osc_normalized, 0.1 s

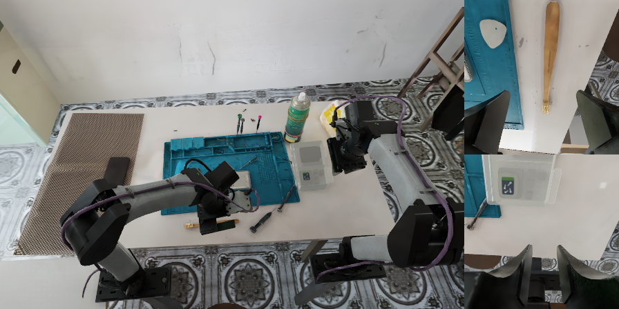R 248 -319 156, 33 0 -94, 6 -100 2, 32. L 172 86 52, 6 -21 -97, -100 -6 -5, 86. Camera -172 34 906, 56 -3 -83, -8 -100 -1

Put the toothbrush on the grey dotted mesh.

[-0.004, -0.003, 0.002, 0.006, 0.004, -0.007, 0.23, -0.003, -0.005, -0.003, 0.000, 0.000, 0.000, -1.00]
